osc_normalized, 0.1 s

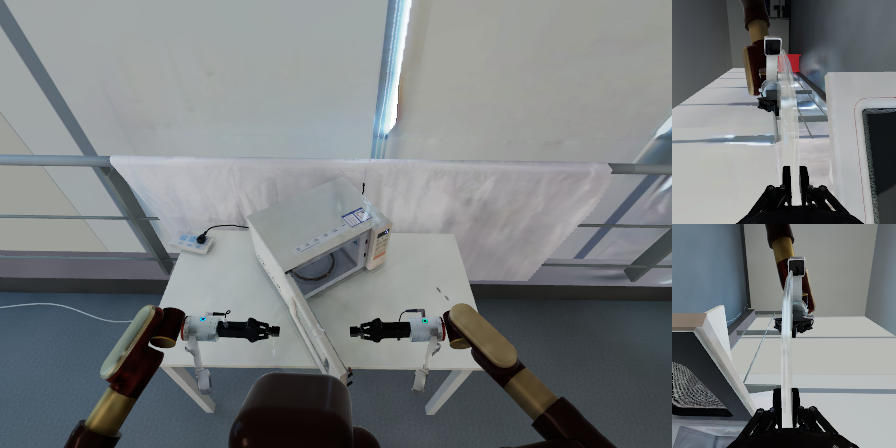R 332 -97 341, -1 100 -7, 0 7 100, 9. L 330 101 341, 1 -100 -9, 0 9 -100, 9. Camera -52 -39 1168, 68 -1 -74, 0 -100 2

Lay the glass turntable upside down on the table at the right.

[0.002, 0.000, 0.022, 0.006, 0.057, -0.001, 1.00, 0.000, 0.005, 0.012, -0.010, 0.053, 0.000, 1.00]
